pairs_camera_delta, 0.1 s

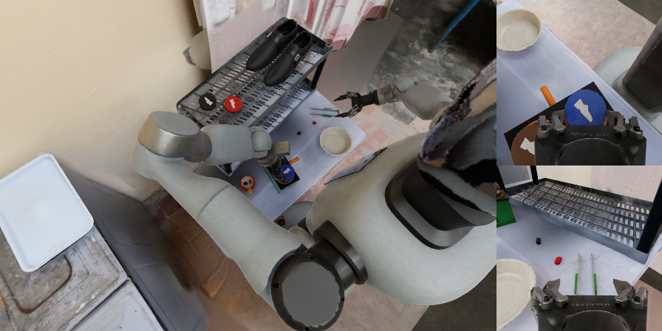R 420 -277 1206, -81 14 56, 8 -94 34, 86. L 152 27 1024, 45 33 83, -4 94 -34, 67. Camera 1091, 0 -34 -94

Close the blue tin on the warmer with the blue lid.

R: position x=+0 y=+0 z=+0 grip=-1 | L: position x=+4 y=+2 z=+1 rotation rx=+0.3 ry=-2.7 rz=+1.6 grip=-11
